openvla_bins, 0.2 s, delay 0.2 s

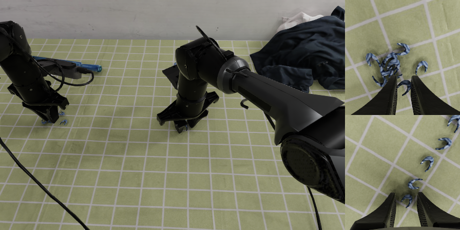R 29 22 681, -8 55 83, 88 -36 32, 26. L -288 2 680, 5 63 78, 93 26 -27, 13. Camera 525, -1 -68 -73

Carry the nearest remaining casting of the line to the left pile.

128 128 128 127 129 127 0 128 128 128 127 128 127 67
